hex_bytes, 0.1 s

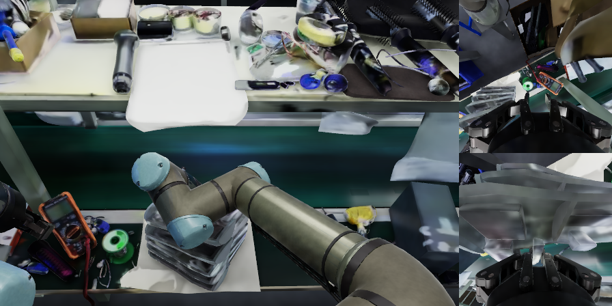R -34 776 518, 35 88 33, -88 19 43, 20. L -371 601 355, 0 94 35, -89 -16 43, 41. Camera 952, 2 73 68, 100 -2 0

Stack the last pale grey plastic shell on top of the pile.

81C80E841800800800FEB800800800800800800875
